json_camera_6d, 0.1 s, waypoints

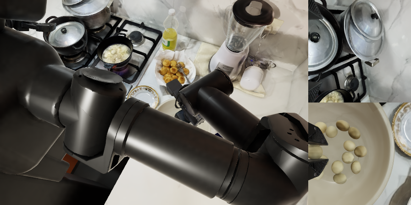R 115 102 823, -4 40 92, 86 -45 23, 25. L -456 -363 872, 51 -32 80, 78 57 -27, 103. Camera 870, -1 -44 -90
{"right": {"position": [0.115, 0.102, 0.823], "rotation": [-0.508, -0.798, 0.326, 0.861, -0.454, 0.230], "gripper": 0.025}, "left": {"position": [-0.456, -0.363, 0.872], "rotation": [0.373, -0.757, -0.537, 0.775, 0.572, -0.267], "gripper": 0.103}}

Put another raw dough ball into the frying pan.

{"right": {"position": [0.063, 0.009, 0.770], "rotation": [-0.545, -0.812, 0.211, 0.834, -0.499, 0.234], "gripper": 0.023}, "left": {"position": [-0.456, -0.363, 0.872], "rotation": [0.373, -0.757, -0.537, 0.775, 0.572, -0.267], "gripper": 0.103}}
